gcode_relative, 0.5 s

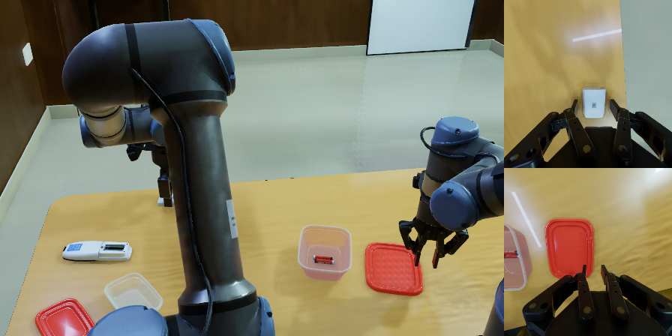R 279 -281 57, 0 0 -100, -31 -95 0, 32. L 662 257 14, 0 0 -100, 99 -17 0, 66. Camera -482 200 775, 85 -12 -51, -14 -99 0

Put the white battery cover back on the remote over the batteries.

T1 G91 G1 X0.0 Y0.0 Z0.0 A0.0 B0.0 C0.0 S31.5
T2 G91 G1 X-0.3 Y0.1 Z0.8 A0.0 B0.1 C0.5 S26.4
